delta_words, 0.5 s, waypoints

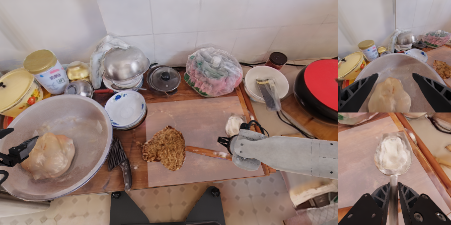R 259 743 275, 15 90 41, 94 0 -34, 15. L -432 520 221, 24 56 79, 95 1 -30, 82. Camera 781, 0 87 50, 100 0 0

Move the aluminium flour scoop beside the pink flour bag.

R right 8 up 15 away 5 tipaway 0 close 15
